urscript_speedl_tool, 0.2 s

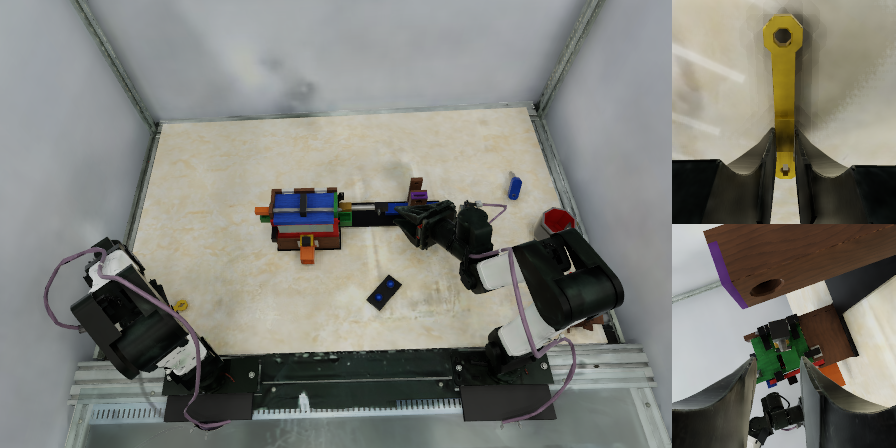R 118 850 524, -56 29 78, -2 93 -36, 34. L -436 945 329, -19 98 -11, -50 0 87, 13. Camera 963, -3 86 51, 100 4 0

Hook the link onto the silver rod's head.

speedl(in_tool([0.000, 0.000, 0.000, 0.00, 0.00, 0.00]), a=5) # right
rq_move(160) # right
speedl(in_tool([-0.002, 0.028, -0.137, -0.13, -0.05, 0.00]), a=5) # left
rq_move(255) # left
